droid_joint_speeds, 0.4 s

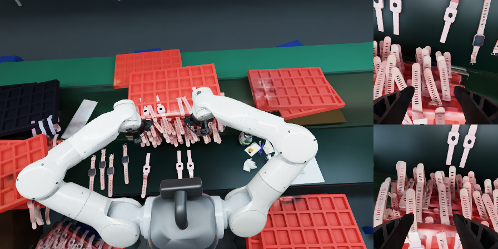R joints -124 55 148 -106 16 -39 70, 407 -97 333, 27 0 -96, -14 99 -4, 50. L joints 121 41 -140 -113 -14 -27 -74, 400 178 303, 28 2 -96, -17 98 -3, 51. Camera -105 -18 1165, 52 -2 -86, -7 -100 -2

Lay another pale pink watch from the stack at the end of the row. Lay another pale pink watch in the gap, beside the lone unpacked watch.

[-0.52, 0.23, 0.09, 0.83, -0.82, -0.49, -0.37, 0.39, 0.45, 0.42, -0.02, 0.73, 0.31, 0.05, 0.40, 0.39]
